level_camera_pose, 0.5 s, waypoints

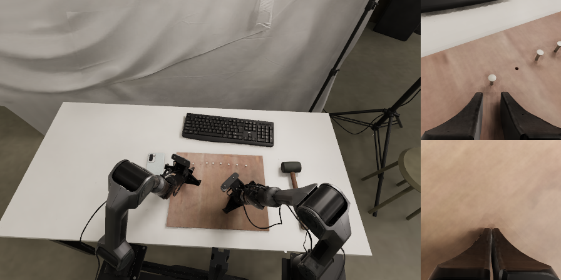R 100 925 348, -29 90 34, 73 -2 69, 0. L -79 927 472, 36 64 68, 88 1 -48, 16. Camera 946, 1 83 56, 100 -1 0
R525731337471590534573498569000 L480732368536564568588501452016

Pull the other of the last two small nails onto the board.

R529736332476593528573498569000 L483731372538560571588500452016
